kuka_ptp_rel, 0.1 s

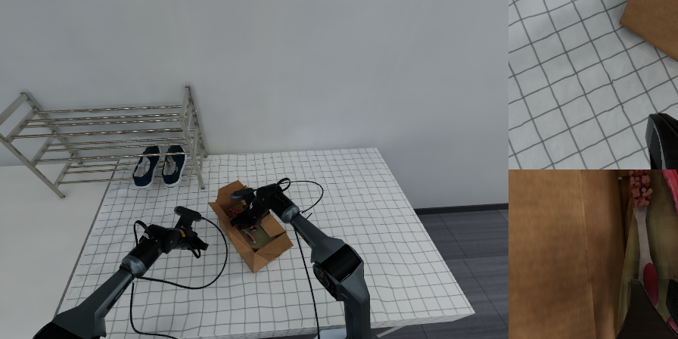R joints 30 117 -104 17 67 2, 365 6 150, 8 37 -93, 46 -84 -29, 24. L joints -23 80 -57 -2 44 0, 312 168 163, 42 -18 -89, -39 -92 0, 0. Camera -73 -9 926, 67 -3 -74, -4 -100 1

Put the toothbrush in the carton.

R: PTP_REL {A1 -0.05, A2 -0.51, A3 0.13, A4 0.13, A5 -0.22, A6 -0.15}
R: GRIP(24.9)
L: PTP_REL {A1 -0.15, A2 0.02, A3 -0.71, A4 -0.08, A5 0.41, A6 0.06}
